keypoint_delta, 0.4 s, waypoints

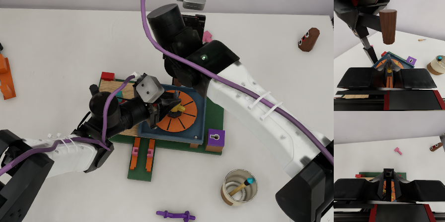R 64 629 486, 10 51 86, 99 -1 -12, 28. L 51 720 391, 86 0 51, 51 0 -86, 11. Camera 863, 4 90 44, 100 -4 0

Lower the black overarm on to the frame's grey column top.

R499503501527501496472502502 L500500500495500509506500491
